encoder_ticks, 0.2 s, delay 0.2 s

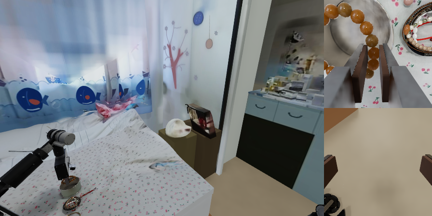R joints 112 -71 -81 -115 21 122 1, 468 -474 50, 28 0 -96, -2 -100 -1, 74. L joints -138 -75 117 -72 -31 110 37, 713 516 107, 0 0 -100, -85 -53 0, 10. Torso joints 384. Base. Camera 117 -1 747, 94 -1 -33, 0 -100 0
3318,1235,1132,736,2285,3440,2063,74,482,1192,3381,1233,1692,3303,2469,10,384,0,0,2048

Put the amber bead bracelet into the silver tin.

3318,1235,1132,736,2285,3440,2063,74,506,1189,3384,1254,1701,3253,2483,5,384,0,0,2048
